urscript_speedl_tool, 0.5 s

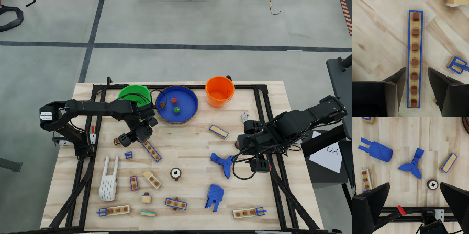R 259 780 224, -24 97 0, 0 0 100, 80. L -176 947 339, 16 97 -20, -76 -1 -65, 33. Camera 1021, -1 90 43, 100 2 0

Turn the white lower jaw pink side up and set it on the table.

speedl(in_tool([0.000, 0.000, 0.000, 0.00, 0.00, 0.00]), a=5) # right
rq_move(0) # right
speedl(in_tool([0.022, 0.042, 0.006, -0.04, 0.00, 0.13]), a=5) # left
rq_move(153) # left
